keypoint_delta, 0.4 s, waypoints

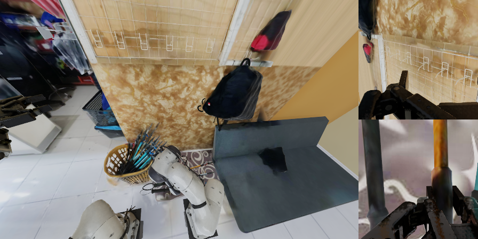R 100 1266 323, 29 96 3, 24 -4 -97, 27. L -469 273 321, 63 5 78, -78 2 63, 88. Camera 1462, 6 71 70, 100 -9 0

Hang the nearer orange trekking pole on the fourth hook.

R450352490469506471458510523 L500500500500500500500500500
